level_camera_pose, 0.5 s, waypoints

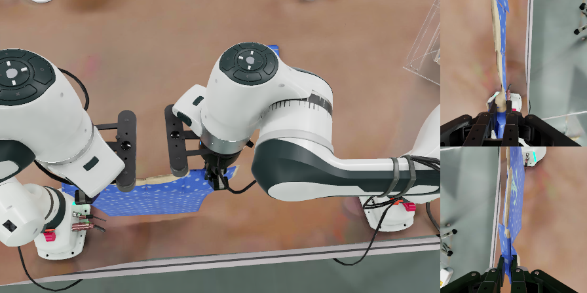R -27 731 149, -18 97 -18, -17 15 97, 12. L -234 662 121, -8 99 -13, 7 -12 -99, 12. Camera 1202, -1 96 27, 100 1 0
R493683287482597482483515597012 L441666280492599487507488401012

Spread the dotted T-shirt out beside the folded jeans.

R501680262500598482489517598000 L445674256501599483510483402000
